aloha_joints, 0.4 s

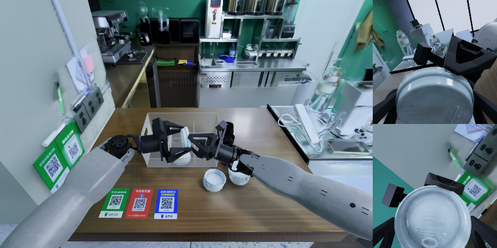R joints -52 -40 72 89 -117 -13 41, 621 47 238, 19 92 33, 60 16 -78, 83. L joints 30 39 -32 -96 36 -2 51, 621 59 242, 20 -98 0, -93 -19 -32, 80. Torso joints -91. Base. Camera 155 60 635, 81 0 -58, 0 -100 0
[0.531, 0.684, -0.554, -1.668, 0.623, -0.040, 0.886, 0.89, -0.916, -0.698, 1.252, 1.552, -2.037, -0.222, 0.708, 0.92, -0.091, 0.000, 0.000, 0.000]

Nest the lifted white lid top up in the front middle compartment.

[0.531, 0.686, -0.554, -1.664, 0.625, -0.040, 0.886, 0.83, -0.916, -0.703, 1.252, 1.552, -2.037, -0.229, 0.710, 1.00, -0.091, 0.000, 0.000, 0.001]
